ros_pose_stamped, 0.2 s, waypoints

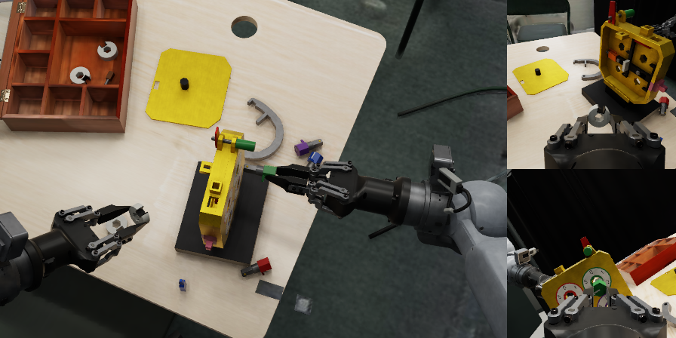R 451 150 135, -19 98 0, 85 17 -50, 19. L 322 317 95, 73 -37 -58, -41 -91 6, 33. Camera 108 33 1015, 35 15 -92, 40 -92 0
right_pose: {position: {x: 0.4507, y: 0.1504, z: 0.1348}, orientation: {x: -0.575, y: -0.409, z: -0.295, w: 0.644}}
right_gripper: {position: 0.0185}
left_pose: {position: {x: 0.3221, y: 0.3171, z: 0.0949}, orientation: {x: 0.871, y: -0.176, z: 0.442, w: 0.122}}
left_gripper: {position: 0.0331}

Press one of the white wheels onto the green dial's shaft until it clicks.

right_pose: {position: {x: 0.4506, y: 0.1504, z: 0.1347}, orientation: {x: -0.575, y: -0.410, z: -0.295, w: 0.644}}
right_gripper: {position: 0.0000}
left_pose: {position: {x: 0.3304, y: 0.3142, z: 0.0975}, orientation: {x: 0.839, y: -0.234, z: 0.480, w: 0.103}}
left_gripper: {position: 0.0000}
